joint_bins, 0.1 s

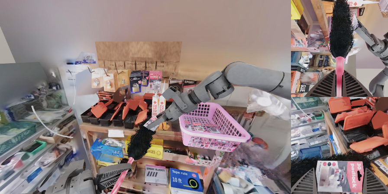R joints 11 -70 -68 -130 96 -58 0, 371 -22 156, 35 60 -72, 87 -50 0, 101. L joints 128 53 -26 -122 -119 49 -29, 160 90 87, 41 -91 -2, 0 -3 100, 12. Base. Camera -112 24 492, 93 0 -37, 1 -100 1

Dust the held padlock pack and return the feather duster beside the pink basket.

128 132 128 130 128 128 128 190 129 120 141 115 135 114 138 0 128 128 128
